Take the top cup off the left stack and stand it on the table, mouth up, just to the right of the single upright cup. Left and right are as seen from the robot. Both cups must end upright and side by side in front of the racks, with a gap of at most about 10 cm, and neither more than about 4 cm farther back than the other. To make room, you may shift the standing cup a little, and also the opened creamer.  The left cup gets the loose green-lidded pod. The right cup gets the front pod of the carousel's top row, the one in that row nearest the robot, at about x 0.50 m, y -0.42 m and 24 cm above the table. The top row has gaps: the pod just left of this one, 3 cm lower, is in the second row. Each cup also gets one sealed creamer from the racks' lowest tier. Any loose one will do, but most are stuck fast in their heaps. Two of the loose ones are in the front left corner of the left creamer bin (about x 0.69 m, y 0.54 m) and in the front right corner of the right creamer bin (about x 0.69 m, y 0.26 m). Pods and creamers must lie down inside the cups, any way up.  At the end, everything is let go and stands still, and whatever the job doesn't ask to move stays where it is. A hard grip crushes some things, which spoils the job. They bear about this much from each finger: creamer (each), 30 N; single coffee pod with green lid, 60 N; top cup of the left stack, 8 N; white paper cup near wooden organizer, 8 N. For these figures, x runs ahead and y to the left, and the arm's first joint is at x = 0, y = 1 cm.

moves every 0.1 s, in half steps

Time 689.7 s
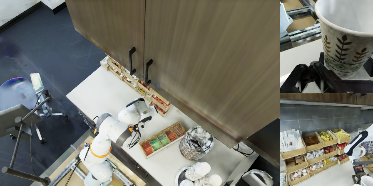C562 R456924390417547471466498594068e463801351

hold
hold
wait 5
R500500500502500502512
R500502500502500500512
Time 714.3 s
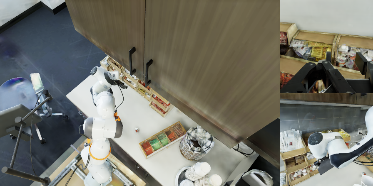C562 R470891471556582512440530574048e449796351

R544564567513482477500
R537554554517486479500
R526542538515490485500
R520534529511492487500
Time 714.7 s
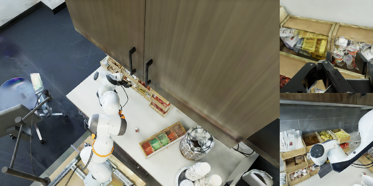C562 R479900480564573523438532571048e455802358

R513526521509494491500
R507522516508496494500
R503520512506496496500
R501518510504496496500
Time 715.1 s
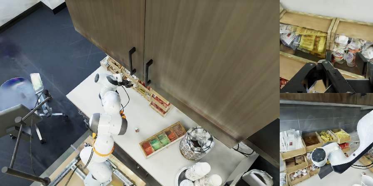C562 R481902482567570526438532572048e455803359

R498516506
R496516504
R494514502
R494514502
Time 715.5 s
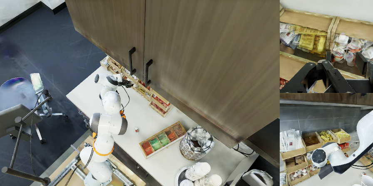C562 R481902482567569527438532572048e455803359

R494514502
R494514502
R496512500
R496508500
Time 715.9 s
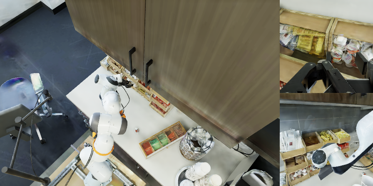C562 R481903483567569528437532571048e455803360

R498504498
hold
hold
hold
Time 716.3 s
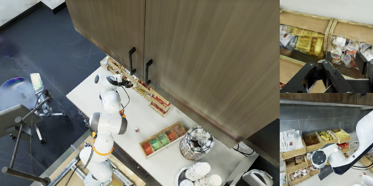C562 R481904483567569528437532571048e455804360

R506510502502500498483
R514518505504498496483
R523534513506498496485
R529546516506498494500
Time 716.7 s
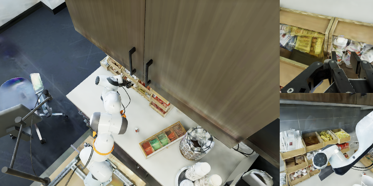C562 R482905483568567530437532571030e455804361

R527546518506498496500
R523542519504498496500
R521530519
R521520521
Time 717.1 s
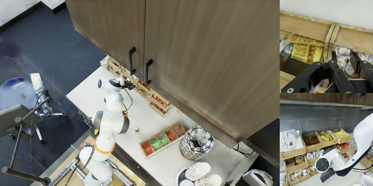C562 R487913484570564532437533571030e458808364

R519512521
R517508519
R513506517
R513506515
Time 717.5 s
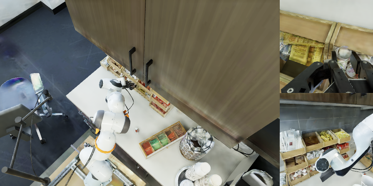C562 R489914485570564532437532571030e459809365

R511504513
R507504512
R505502512
R505500510
R503500510
R503500510
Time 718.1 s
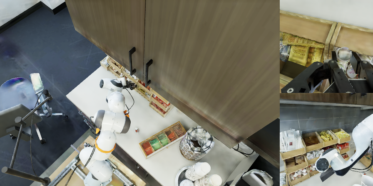C562 R490914486570564532437532571030e459810365

R503500510
R502500508
R502500504
hold
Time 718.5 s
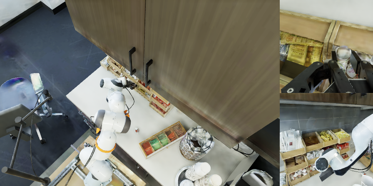C562 R490914487569564532438532571030e460810366

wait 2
R500502500500498500494
R500502500500498500494
R500502500500500500495
hold
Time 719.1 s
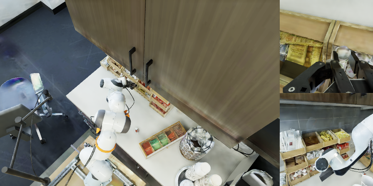C562 R490914487569564533437532571025e460810366

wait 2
R500492500502498498500
R500484500504498496500
R492476497
R483468491502498498500
R469454484498500502500
R454442477496502504500
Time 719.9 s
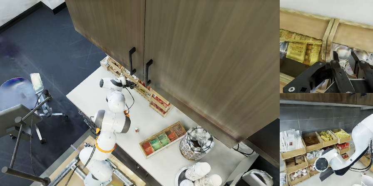C562 R489913487569564533437532571025e459810365

R429422456485508515500
R414408435475512524500
R402392408466518534500
R397382390458522539500
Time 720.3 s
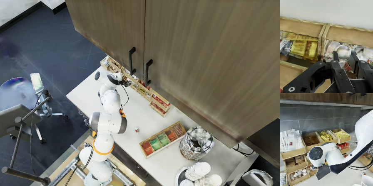C562 R475902482559577522436529572025e454803360

R411394365462522540500
R424414348468522538500
R453448323480522533500
R475474297488522527500
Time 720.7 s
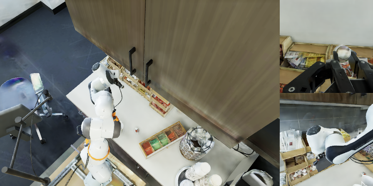C562 R463890469542590507437524574025e447795351

R490492278495522520500
R499498270501522514500
R507500263505524510500
R511496263508526507500
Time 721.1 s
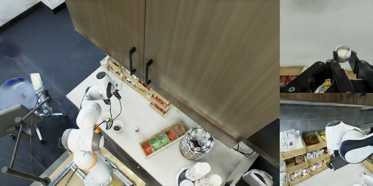C562 R459890440524597501442514580025e423787328

R507492269510526507500
R502492275513526511500
R496496302513522511500
R491502322509518511500
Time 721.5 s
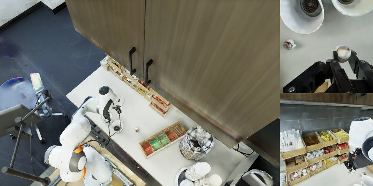C562 R461888413518598504451506587025e405789306

R487506355507514510500
R484508379503512510500
R484510403501510508500
R485510419501508508500
